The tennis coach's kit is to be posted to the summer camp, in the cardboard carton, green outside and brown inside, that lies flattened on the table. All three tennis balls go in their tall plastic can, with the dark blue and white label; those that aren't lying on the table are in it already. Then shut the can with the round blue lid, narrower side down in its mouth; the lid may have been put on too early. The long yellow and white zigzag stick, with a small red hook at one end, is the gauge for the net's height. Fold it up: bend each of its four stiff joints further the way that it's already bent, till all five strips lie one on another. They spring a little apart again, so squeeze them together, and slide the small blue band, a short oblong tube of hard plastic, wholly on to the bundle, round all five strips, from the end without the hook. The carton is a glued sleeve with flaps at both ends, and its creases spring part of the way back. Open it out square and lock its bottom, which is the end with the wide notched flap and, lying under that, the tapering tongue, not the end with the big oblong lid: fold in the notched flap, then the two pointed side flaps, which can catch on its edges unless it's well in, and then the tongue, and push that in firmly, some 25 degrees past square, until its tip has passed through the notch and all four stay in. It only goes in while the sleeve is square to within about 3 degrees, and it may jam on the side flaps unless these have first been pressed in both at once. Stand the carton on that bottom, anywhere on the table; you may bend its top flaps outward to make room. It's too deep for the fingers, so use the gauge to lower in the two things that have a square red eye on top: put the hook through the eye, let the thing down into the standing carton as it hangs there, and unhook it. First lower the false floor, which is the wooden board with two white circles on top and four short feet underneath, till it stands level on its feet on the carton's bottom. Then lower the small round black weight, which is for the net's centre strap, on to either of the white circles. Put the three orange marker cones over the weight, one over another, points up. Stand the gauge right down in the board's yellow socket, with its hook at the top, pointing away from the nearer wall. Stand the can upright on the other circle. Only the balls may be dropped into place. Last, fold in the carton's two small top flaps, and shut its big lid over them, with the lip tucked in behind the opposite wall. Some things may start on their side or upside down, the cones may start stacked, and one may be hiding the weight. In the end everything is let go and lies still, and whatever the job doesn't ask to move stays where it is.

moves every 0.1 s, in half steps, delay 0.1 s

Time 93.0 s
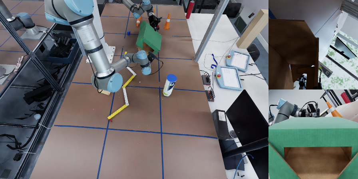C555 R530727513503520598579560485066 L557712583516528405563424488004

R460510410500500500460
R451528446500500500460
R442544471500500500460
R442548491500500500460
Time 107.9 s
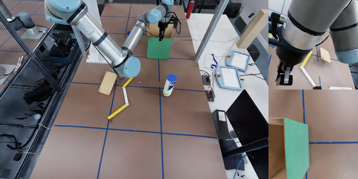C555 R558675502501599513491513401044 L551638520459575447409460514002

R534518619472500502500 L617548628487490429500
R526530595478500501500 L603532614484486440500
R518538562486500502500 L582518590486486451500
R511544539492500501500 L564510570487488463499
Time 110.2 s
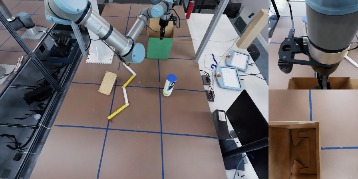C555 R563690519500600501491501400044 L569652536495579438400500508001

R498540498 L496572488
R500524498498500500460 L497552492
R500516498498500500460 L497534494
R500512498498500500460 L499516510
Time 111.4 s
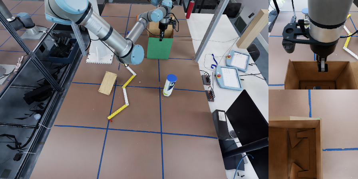C555 R563695519500600500491500400004 L570659553495579439400499508001

L507546618
L508558606
L506566596
L506562578
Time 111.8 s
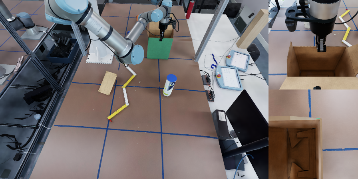C555 R563695519500600500491500400004 L571665567495579439400500508001

L504556560
L501538526
L500524498
L496510454
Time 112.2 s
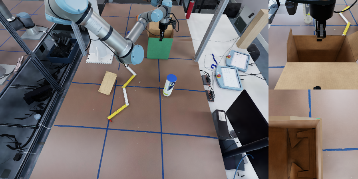C555 R563695519500600500491500400004 L572670573495579438400500508001

L491502416
L490494376
L488490348
L501498338
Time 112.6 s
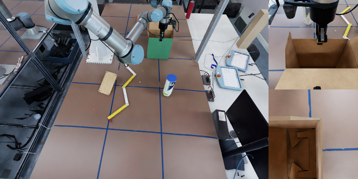C555 R563695519500600500491500400004 L571670563495579439400500508001

L513508339
L535526352
L551542364
L566544389
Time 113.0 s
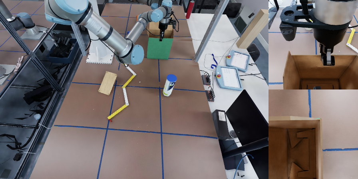C555 R563695519500600500491500400004 L574672544495579439400500508001

L575540412
L587530438
L593522458
L593522472
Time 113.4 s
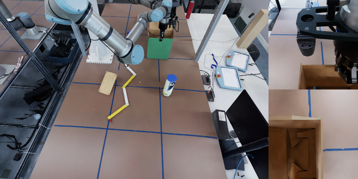C555 R563696519500600500491500400004 L583676535495579439400500508001

L594520482
L581522487
L565522490
L532508496
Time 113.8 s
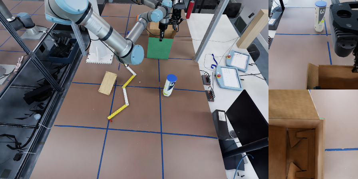C555 R563696519500600500491500400004 L594679533495579439400499508001

L502494502
L463474511
L430458519
L392462522
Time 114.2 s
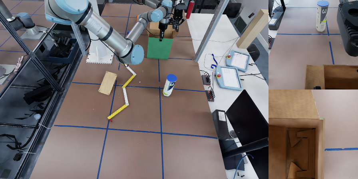C555 R562696519500600500491500400004 L594678533495579439400500508001

L364472522
L331486518
L304498515
L298506510
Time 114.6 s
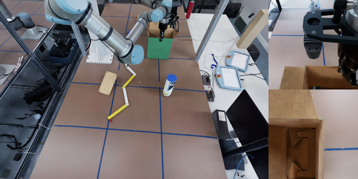C555 R562696519500600500491500400004 L577674536495579439400500508001

L297510506
L317514502
L335514501
L353512503
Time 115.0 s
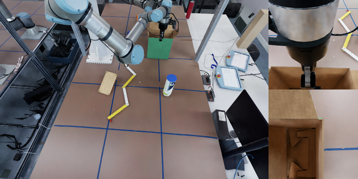C555 R562695519500600500491500400004 L554676537495579439400500508001

L367510503
L378516506
L386520507
L406524506
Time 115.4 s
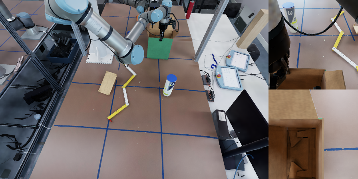C555 R562695519500600500491500400004 L539677537495579439400500508001

L424526504
L448520503
L468514500
L482508500
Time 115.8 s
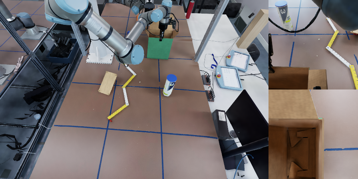C555 R562695519500600500491500400004 L531680538495579439400500508001

L490504499
L494504499
L494502499
L496502499
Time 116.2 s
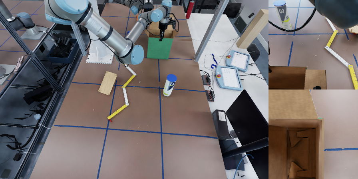C555 R562695519500600500492500400004 L530680538495579439400500508001

hold
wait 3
L510494501
L520486501
L539470507
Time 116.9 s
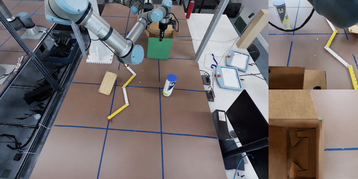C555 R562695519500600500492500400004 L529680538494579439400499508001

L560456510
L559442523
L552430532
L534416548
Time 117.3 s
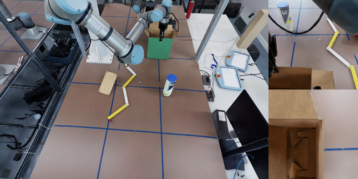C555 R562695519500600500492500400004 L535675539494579439400499508001

L520404560
L506404562
L500410563
L499426553
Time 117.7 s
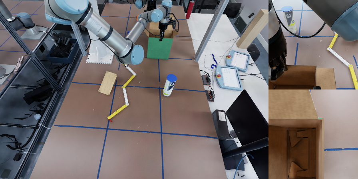C555 R562695519500600500492500400004 L537664546494579439400499508001

L497440543
L500460528
L500474518
L501486510
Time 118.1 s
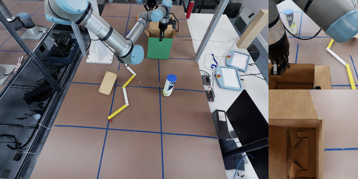C555 R562695519500600500492500400004 L537658551494579439400499508001

L503492506
L502496504
L502498504
hold
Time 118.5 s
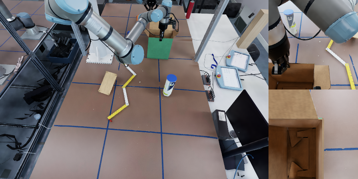C555 R562695519500600500492500400004 L537657551494579439400499508001

hold
hold
hold
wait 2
R500500500500500500526 L494502497502494502499
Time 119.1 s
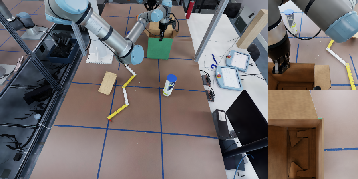C555 R562695519500600500492500400004 L537657552495579439400500508001

R500498500500500500526 L487504496504490501499
R500484500500500500526 L471512494511476505499
R500470500500500500526 L457520492515466508499
R500438500500500500521 L438530490522452511514
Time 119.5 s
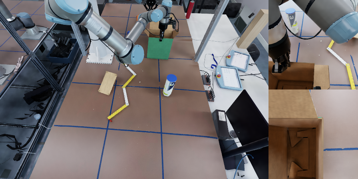C555 R563695519500600500491500400023 L535657551497580440400499502001

R498410502500498500507 L424536488526440513500
R491404491 L412542487528432515507
R486406482 L404544488530426516507
R468434456502494500500 L400546489532422516500
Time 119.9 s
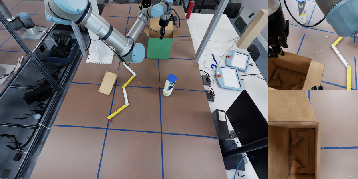C555 R562685518500600500492500400029 L526662549507586450403494477015

R455460433502490498500 L397546487532420516495
R432490398502484498500 L400550489534420516500
R414514368501482496500 L402552489534420516505
R397528344501478496500 L408556490534420516508
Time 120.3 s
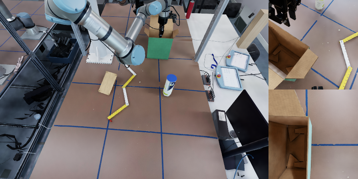C555 R556681509501600500496500400029 L515668548514593466417493445009

R387536327501478496500 L412560491535420518507
R382540318501476496500 L418562492530418516508
R379542314501476496500 L422564492526418517507
R377542314501474496500 L431568493516416518506
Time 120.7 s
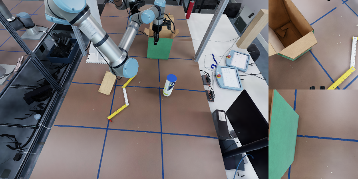C555 R543685489502600501505501400029 L504675546516597484440497420016

R377542314501474494500 L436568492508416517505
R377542314501474494500 L443572493502414516506
R377542312501474494500 L447574493498412514505
R377542312501474496500 L451578496496412515505
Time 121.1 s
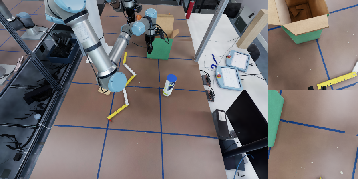C555 R529691466505600502516501401029 L497683546513599493472496404021

R375542314501474496500 L455580496494412515505
R375542314503474496505 L459582497494412515505
R375540314503476496505 L461586497492412515505
R375540314503476496506 L466588498492412515506
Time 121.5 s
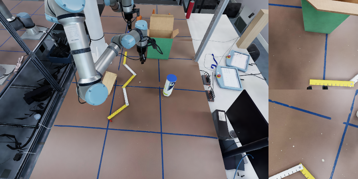C555 R514697443506600503526502404029 L492692545509599494509493401025

R375540316501476496506 L467590498492412515505
R375540316501474494500 L467592498494412515506
R375540316501474494500 L469594498494412515505
R377540316501474494500 L469594498494412515505
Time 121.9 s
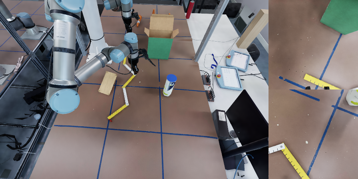C555 R500702421508600505536502407035 L489703545506600493545491411030

R375542316501474494500 L470594500494412515500
R377552316501474496500 L470594500494412515505
R377562316501474496500 L470594500494412515500
R380576320501474496500 L470594500494412515506
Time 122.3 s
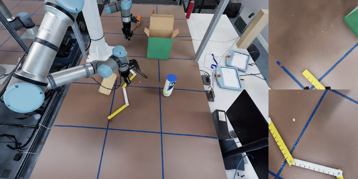C555 R485708399509599507546502411035 L486714545502600492574493433034

R382588324501474496500 L470594500492412515505
R385604331501474496500 L469592498492412513506
R388614337501474496500 L471592498492414513500
R398620352501476496500 L473590497494422513505
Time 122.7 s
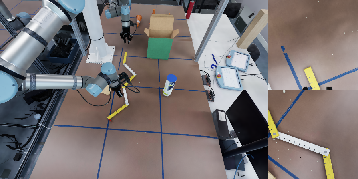C555 R472719378511599508555501417035 L482725544500599489594496465039

R406622365501476496500 L477588497495432511500
R419610386501480496500 L483586496497452508500
R431600402502482498500 L487584494499470506500
R446578426502486498500 L491572493499482504500
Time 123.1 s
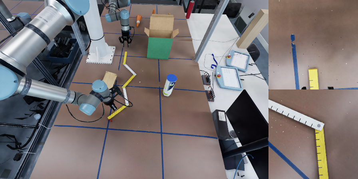C555 R462734363512599510563501422035 L480735544499599487600500490042

R460560443500490498500 L493560495500492502500
R475540465500494500500 L496542497
R485524480 L496528499
R491512491 L496516499
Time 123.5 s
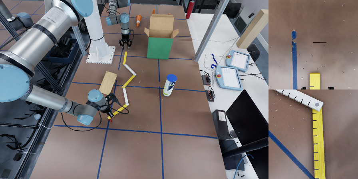C555 R457741356512599510565500424035 L480741543499599486600500494042

R496506497 L496508499
L498504498
hold
hold
